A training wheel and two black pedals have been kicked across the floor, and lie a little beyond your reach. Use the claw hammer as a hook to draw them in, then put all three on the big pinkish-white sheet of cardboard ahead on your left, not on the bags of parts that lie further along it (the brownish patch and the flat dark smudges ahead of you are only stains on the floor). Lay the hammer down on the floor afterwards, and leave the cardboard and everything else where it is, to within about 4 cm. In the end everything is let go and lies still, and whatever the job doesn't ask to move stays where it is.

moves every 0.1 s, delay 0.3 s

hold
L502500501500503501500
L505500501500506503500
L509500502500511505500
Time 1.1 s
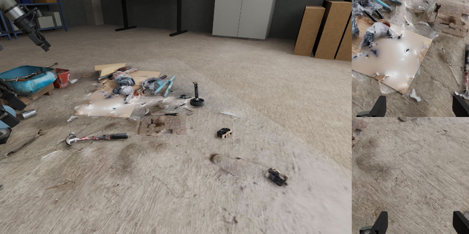C530 R404566368545587518540498408088 L335564540545587520537502407088

L511501502500514506500
L514502503500517507500
L517502503499520508500
L520504504499523508500
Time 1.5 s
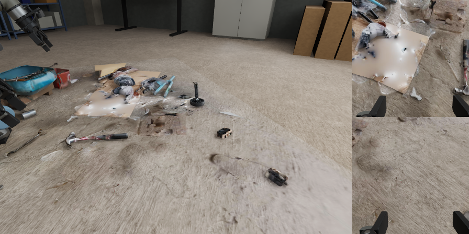C530 R404566368545587518540498408088 L337564540543589515526504404088

L523506504499527509500
L526509503499529509500
L530510502498532510500
L533514501497534510500
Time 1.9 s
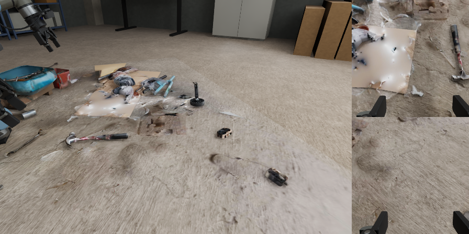C530 R404566368545587518540498408088 L344566541536593503498504400088

L536517500497537510500
L538521498496538509500
L540524495495540508500
L542529492494541508500
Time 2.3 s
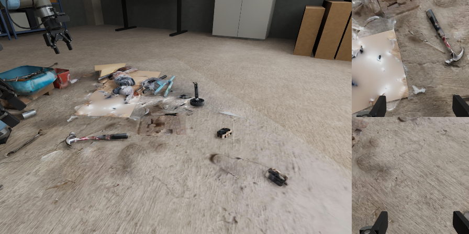C530 R404566368545587518540498408088 L356570542521597487456498410088

L543533489493542508500
L544537485492543508500
L543540481490543508500
L542544477489543507500
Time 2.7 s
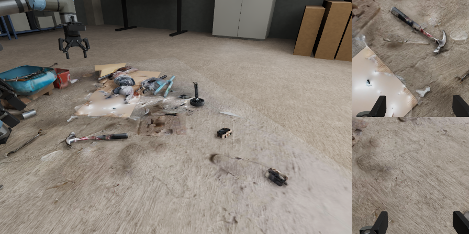C530 R404566368545587518540498408088 L369579540504597475422488438088

L541546475488543507500
L539549471487542506500
L537551468485541506500
L532552465484539507500
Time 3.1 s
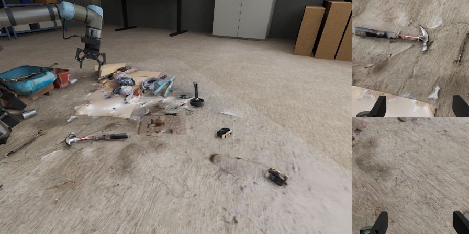C530 R404566368545587518540498408088 L384594533479592468404474490088

L529553463484539507500
L525553462484537507500
L521553461483534506500
L517551462483531507500
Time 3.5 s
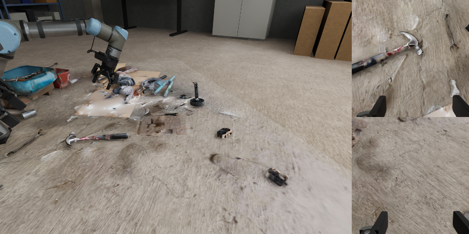C530 R404566368545587518540498408088 L398615519452582469418470549088

L513549462484529507500
L510546464485527507500
L507543466485524507500
L504539470486521506500
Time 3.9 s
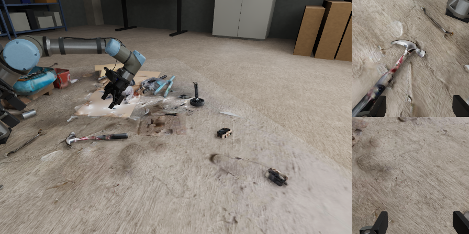C530 R404566368545587518540498408088 L405633505434571477448479583088

L502535473488518506500
L501529477490515505500
L501523482492512504500
L500517487494509503500
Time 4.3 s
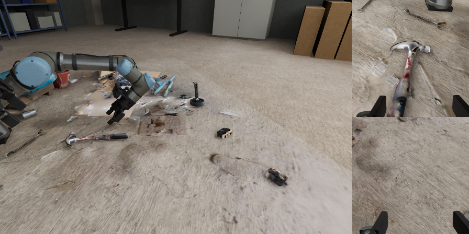C530 R404566368545587518540498408088 L407648493423562485475492596088

L499510492496505502500
L500505496498502501500
L500501499
hold
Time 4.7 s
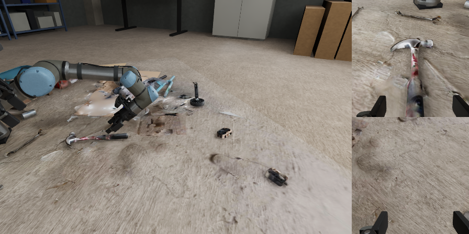C530 R404566368545587518540498408088 L407655488419557490487499599088

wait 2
L500506499500500500493
L501512499500501500493
L501517500500501500487
L501517500500501500493
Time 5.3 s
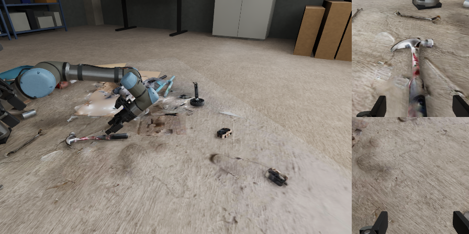C530 R404566368545587518540498408088 L407655488419557490487500599087

L501516501500500500487
L501517500500500500493
L501516500500500500487
L501516500500500500493
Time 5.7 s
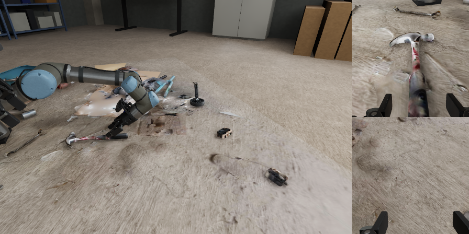C530 R404566368545587518540498408088 L407661488419557490488500599074

L501512500500500500494
L500510500
L500506500
L500505500
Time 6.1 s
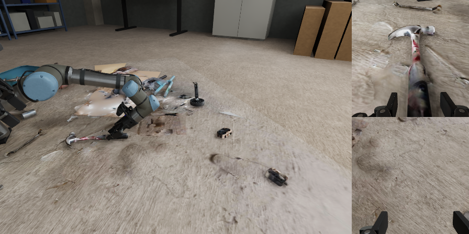C530 R404566368545587518540498408088 L407666488419557490488500599060

L500503500
L500502500
hold
hold
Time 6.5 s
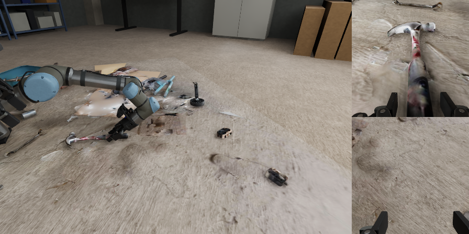C530 R404566368545587518540498408088 L407668488419557490488500599060

hold
L500501500
L500501500500500500460
L500500500500500500460
L500499500500500500460
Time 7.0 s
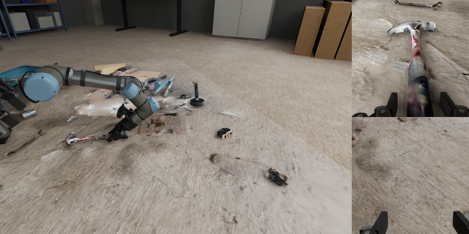C530 R404566368545587518540498408088 L407668488419557490488500599060

L500499500500500500460
L500497500500500500465
L500494500500500501465
L500489500500500501465
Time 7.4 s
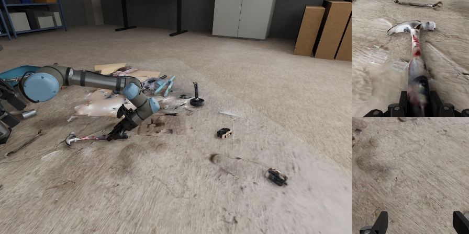C530 R404566368545587518540498408088 L407668488419557490488500599035

L501486500500500502490
L500485500
L500483500500500502490
L499484500
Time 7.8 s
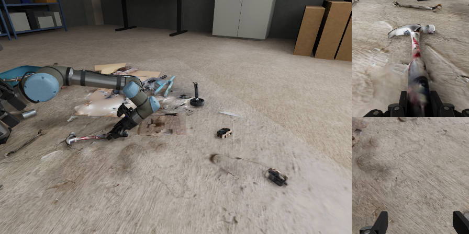C530 R404566368545587518540498408088 L407666488418557490488500599035

L500482500500500502490
L500485500500499502490
L500485500500497502490
L500488500500491501490
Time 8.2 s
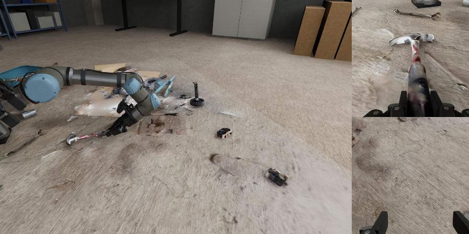C530 R404566368545587518540498408088 L407659488417555490488500599035

L501489501500485501490
L502490501500480501490
L504489502500479500490
L504490503500478500490
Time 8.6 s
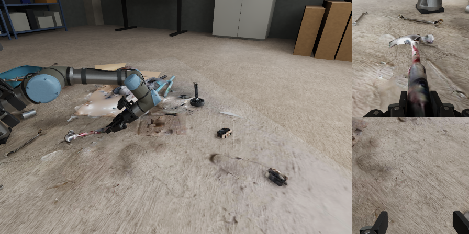C530 R404566368545587518540498408088 L408655488417553482479500598035

L506490504500479500490
L507490504500479500490
L508490505500479500490
L509489506500478500490
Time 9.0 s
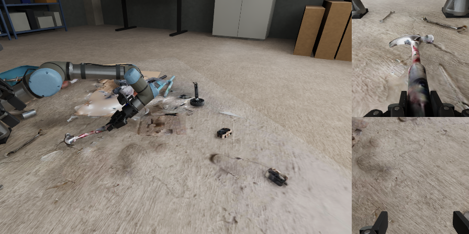C530 R404566368545587518540498408088 L409652488425553460453500588035

L510489507500478500490
L510489507500479500490
L510490507501479500490
L511490508501479500490
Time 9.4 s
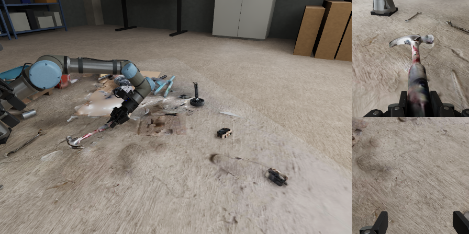C530 R404566368545587518540498408088 L412649490438552442431500573035

L512490508500479500490
L512490509500480500490
L512490508500480500490
L512490508500480500490
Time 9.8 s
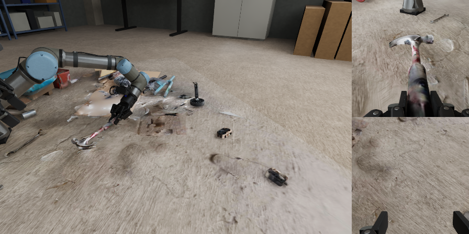C530 R404566368545587518540498408088 L416646493455553428415499552035

L512491508500480499490
L512491509500481499490
L512491509500481500490
L512490510500481500490
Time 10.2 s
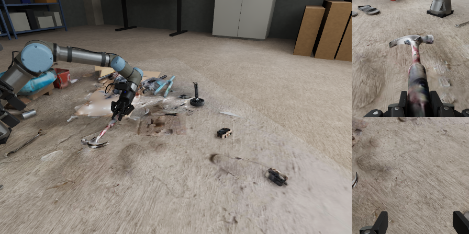C530 R404566368545587518540498408088 L421643496475553419404500529035

L512490509500480500490
L512490509500480500490
L512490509500480500490
L512490509500480500490
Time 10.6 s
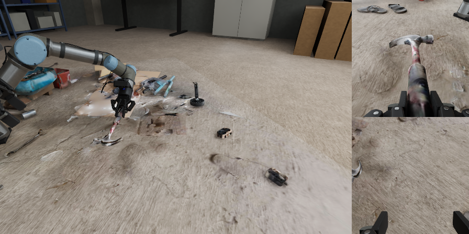C530 R404566368545587518540498408088 L425640499495553415400500505035

L512490509500479500490
L512489509500479500490
L511489509500479500490
L510489508500480499490
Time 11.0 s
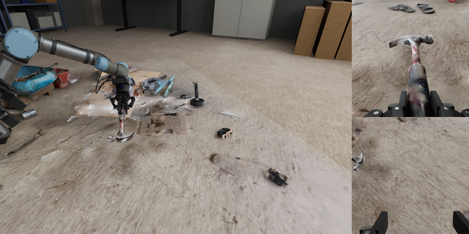C530 R404566368545587518540498408088 L429638502517553417402499480035

L509490507500481499490
L508490506500482499490
L507491506499483500490
L506491505499483499490
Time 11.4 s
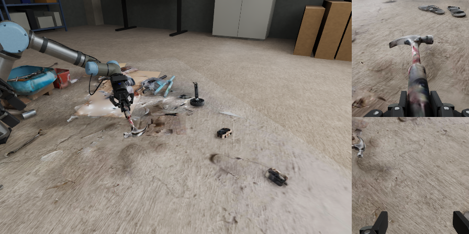C530 R404566368545587518540498408088 L433635505537553424410500456035

L506491505499483499490
L505491504499483499490
L504491504499484499490
L503491503499484499490
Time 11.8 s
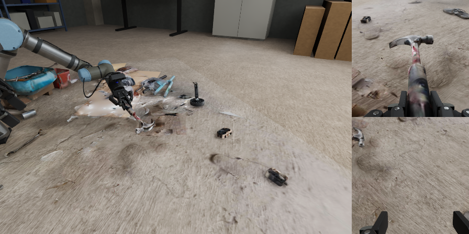C530 R404566368545587518540498408088 L436632507553552434422500437035

L503491502499483498490
L502492501499485499490
L501494501500489499490
L501495500500495500490
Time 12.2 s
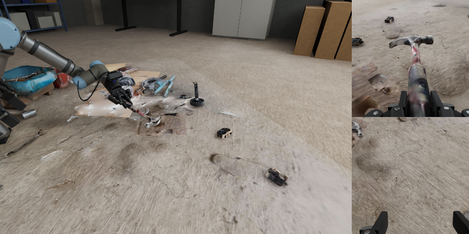C530 R404566368545587518540498408088 L437630508567551446437499422035

L501497500
L500497499
L500497500
L500497500
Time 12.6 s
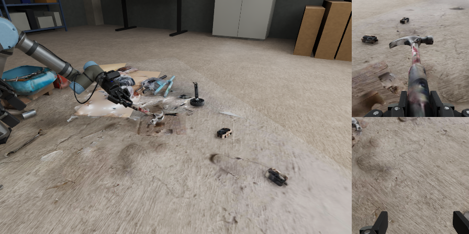C530 R404566368545587518540498408088 L437629508572551452445499417035

hold
hold
hold
hold
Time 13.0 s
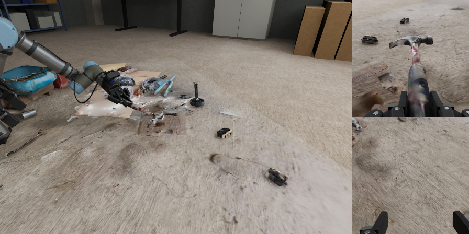C530 R404566368545587518540498408088 L437628508572550452445500417035

hold
L503500502
L511501509500498500490
L522504518501496500490
L534507528501494501490
L544509535502493501490
L552510541501492502490
L558513546502490501490
L562515549501489501490
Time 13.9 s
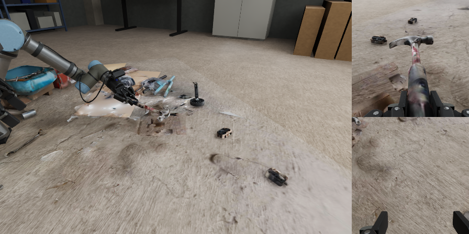C530 R404566368545587518540498408088 L446629516574551456449500414035

L565517552501488500490
L565518552501487500490
L562519550501486499490
L560519548500485498490
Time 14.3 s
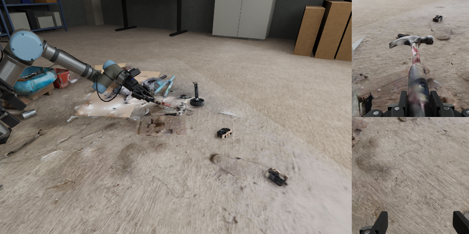C530 R404566368545587518540498408088 L471633535579552469462502407035

L556519546499486497490
L551519542499486497490
L544519538499486497490
L537519532499487496490
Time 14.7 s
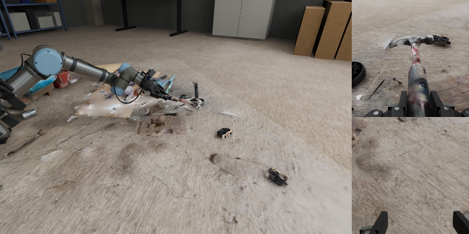C530 R404566368545587518540498408088 L493639553585550484480503402035

L531517528498488496490
L524515523498489495490
L519512519498490496490
L513511514499493496490
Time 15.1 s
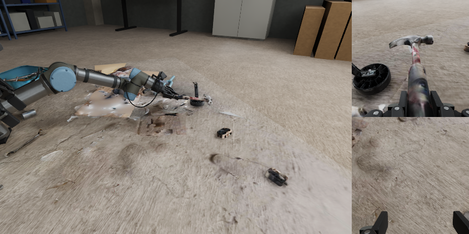C530 R404566368545587518540498408088 L507644566589546497496502400035

L510508509499495497490
L505507505499497499490
L502503502
L500503500
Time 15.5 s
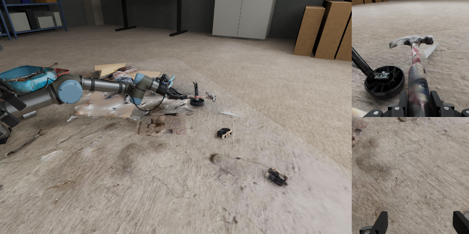C530 R404566368545587518540498408088 L513648572591541506506500400035

L500502499
hold
hold
hold
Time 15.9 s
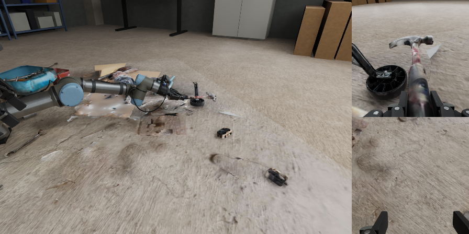C530 R404566368545587518540498408088 L514649573591541507507500400035

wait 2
L501505498500501501490
L501509497500503503490
L500515497500503505490
L500516499500501506490
L499517501500500506490
L500518500499500506490
L500517499499500506490
L500517500500500506490
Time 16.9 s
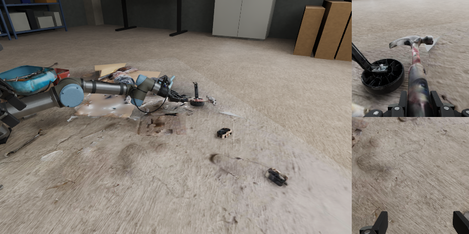C530 R404566368545587518540498408088 L514653572588546505505500400035

L500517500500500506490
L499517500500500506490
L500515500499500505490
L499514500500500504490
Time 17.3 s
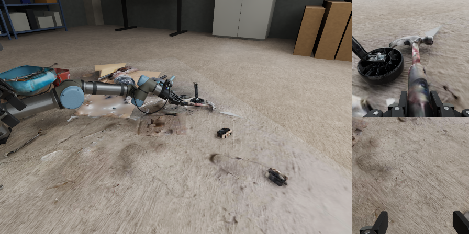C530 R404566368545587518540498408088 L514660572584554504505500400035

L496510499500498502490
L492507498500495501490
L488503496500492500490
L487498496500490500490
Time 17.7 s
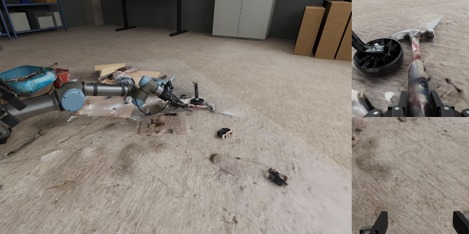C530 R404566368545587518540498408088 L513664572582558505506500400035

L485498496500489500490
L485498497500489500490
L485498496500489500490
L485498496500489500490
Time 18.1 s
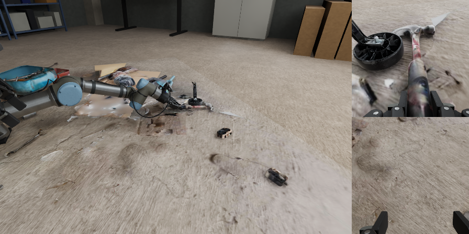C530 R404566368545587518540498408088 L509665570580558514517500401035

L485498496500489500490
L485498496500490500490
L485498496500490500490
L485498496500490500490
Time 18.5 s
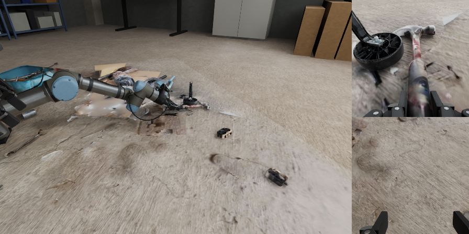C530 R404566368545587518540498408088 L503665568578558525531500405035

L485499496500490500490
L485498495500490500490
L485498495500490500490
L484498496500490500490
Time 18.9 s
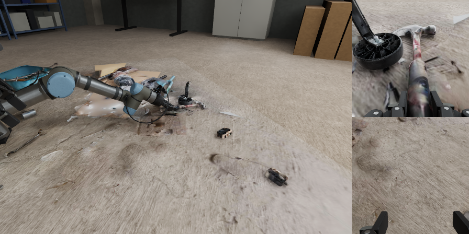C530 R404566368545587518540498408088 L498665567574558535542500409035

L484499496500490500490
L484499496500490500490
L485498496500490500490
L485498496500490500490
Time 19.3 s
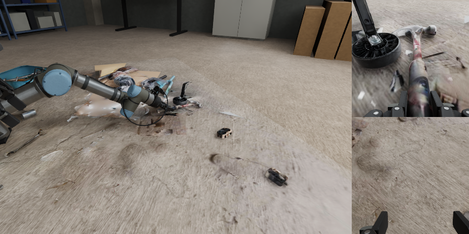C530 R404566368545587518540498408088 L492665565569558543553500415035

L485498496500490500490
L484499495500491500490
L484499496501491500490
L484499496501491500490
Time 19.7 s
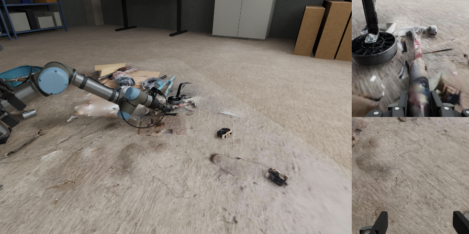C530 R404566368545587518540498408088 L486665563563558552564500423035

L485498496500491500490
L485498495500491500490
L484499495500491500490
L484500496500491500490
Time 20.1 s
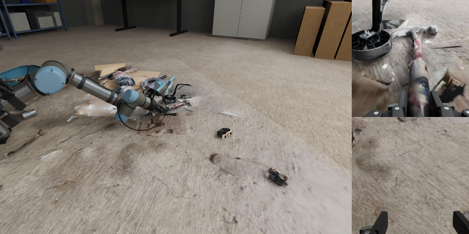C530 R404566368545587518540498408088 L481665561557558559572500431035

L483499497500491500490
L484499496500491500490
L484499496500492500490
L484499496500492500490
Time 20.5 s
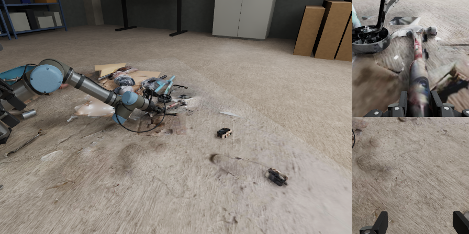C530 R404566368545587518540498408088 L476665560551558564578500438035

L484499496500492501490
L484499496500492501490
L484499496500493500490
L484499496500493500490
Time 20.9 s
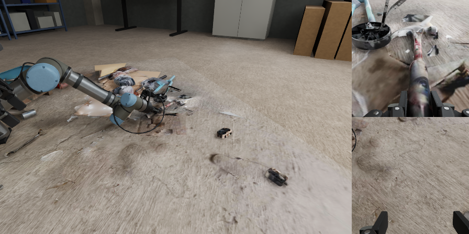C530 R404566368545587518540498408088 L470665557543558569585500447035

L484499495500493500490
L484499495500493500490
L484499495500494500490
L484499495500495501490
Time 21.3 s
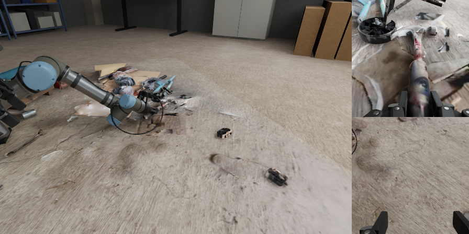C530 R404566368545587518540498408088 L464665556537558573589500455035

L489499496500499501490
L493500498500502500490
L501500500500508500490
L504499502500511500490
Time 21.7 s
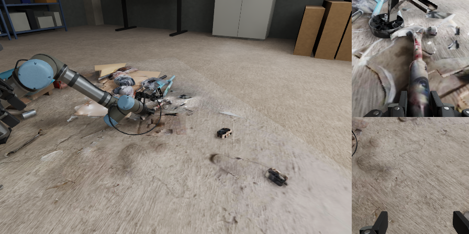C530 R404566368545587518540498408088 L459665554532558575592500461035

L508499502501514500490
L508499502500514500490
L509499502500514500490
L508500502500514501490
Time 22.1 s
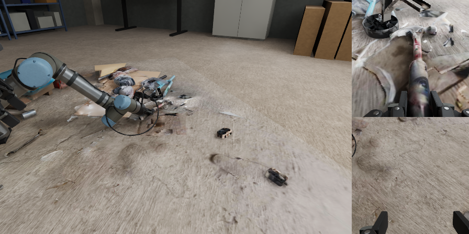C530 R404566368545587518540498408088 L460665554541558570586500450035

L511500501500513501490
L513502500499513501490
L515503499499512501490
L514503500499511501490
